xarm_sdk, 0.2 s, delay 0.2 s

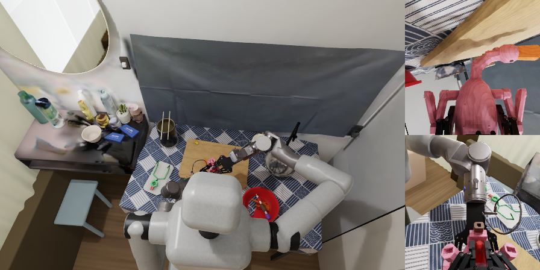R 321 -19 212, -32 80 -51, 82 50 27, 14. L 346 -15 122, 57 -74 -36, 82 51 26, 62. Camera -181 10 1243, 56 4 -83, 7 -100 0
right.set_servo_cartesian([321.3, -18.6, 212.1, 152.5, -54.9, 144.6])
right.set_gripper_position(164)
left.set_servo_cartesian([345.9, -15.1, 122.3, 144.1, 63.6, 88.7])
left.set_gripper_position(748)

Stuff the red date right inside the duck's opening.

right.set_servo_cartesian([321.3, -19.5, 210.1, 153.6, -54.8, 143.6])
right.set_gripper_position(346)
left.set_gripper_position(256)
